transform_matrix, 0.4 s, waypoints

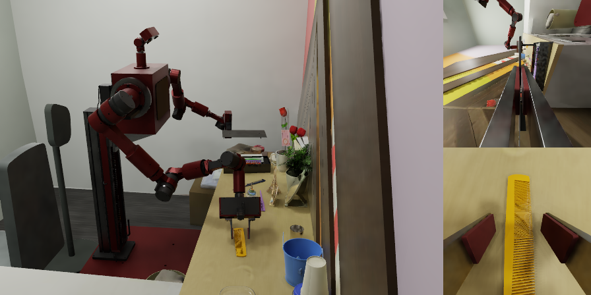R 494 -490 30, 7 -57 -82, -99 -13 0, 57. L 362 503 138, 14 -99 -1, -1 1 -100, 2. Camera 564 -1837 882, -10 93 -34, 99 10 0
right matrix: 0.106 -0.992 0.073 0.494 -0.810 -0.128 -0.572 -0.490 0.577 0.002 -0.817 0.030; gripper: 0.057
left matrix: -0.990 -0.008 0.138 0.362 -0.138 0.009 -0.990 0.503 0.006 -1.000 -0.010 0.138; gripper: 0.002

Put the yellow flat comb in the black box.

right matrix: 0.105 -0.992 0.069 0.493 -0.811 -0.126 -0.571 -0.489 0.575 0.004 -0.818 0.015
left matrix: -0.990 -0.007 0.138 0.362 -0.138 0.009 -0.990 0.502 0.005 -1.000 -0.010 0.138; gripper: 0.000
